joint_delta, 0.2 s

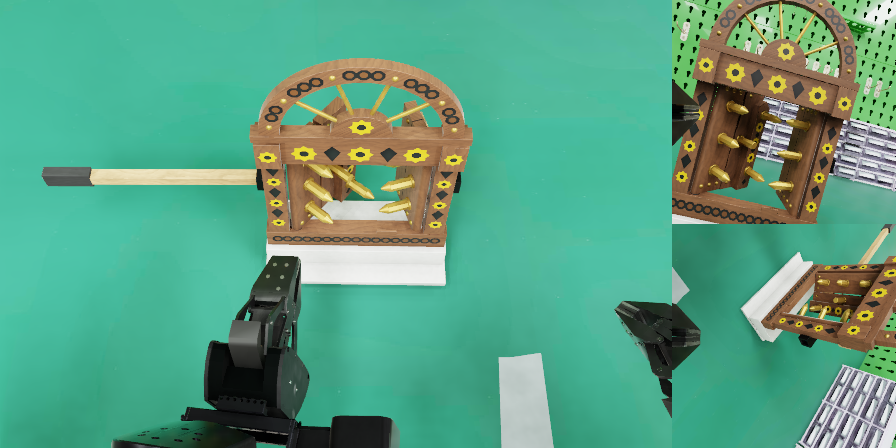R joints -51 -84 83 -133 -62 18 -15, 422 -204 183, 69 45 -57, 65 -73 21, 0. L joints -50 45 -100 -124 17 59 63, 471 106 179, 98 -18 1, -4 -25 -97, 0. Camera 140 55 832, 50 0 -86, 1 -100 0

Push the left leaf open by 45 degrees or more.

L516513508489481500491500
